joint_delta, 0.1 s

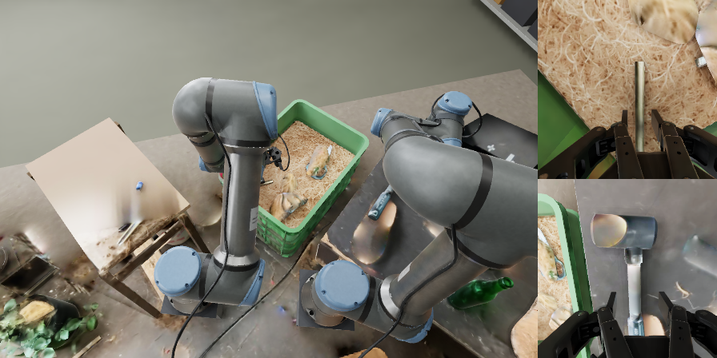R joints -107 -102 -114 -54 90 19, 442 -473 96, -1 0 -100, -60 -80 0, 55. L joints -91 -135 -120 -14 90 66, 496 58 -166, 0 0 -100, -93 -38 0, 32. Camera -164 -17 973, 51 2 -86, 8 -100 2

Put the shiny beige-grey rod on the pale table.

R500500500500500500501 L502496500502500502501
